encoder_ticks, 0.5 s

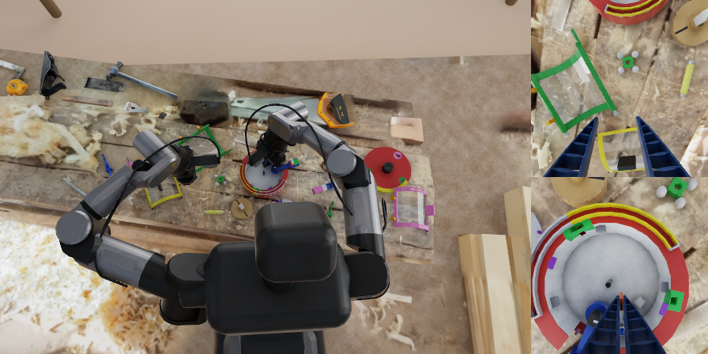R joints -93 -24 94 -45 56 -71 -6, 424 4 48, -22 25 -94, 76 65 0, 4. L joints -57 83 -46 -114 -89 -74 -51, 377 251 151, 17 -19 -97, -98 -10 -15, 44. Camera -14 33 1271, 30 -2 -95, -5 -100 1
985,1773,3120,1535,2687,1237,1975,4,1395,2991,1530,752,1038,1201,1471,44

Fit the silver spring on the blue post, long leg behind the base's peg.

1006,1792,3105,1597,2669,1214,1934,0,1395,2991,1530,752,1038,1200,1471,45
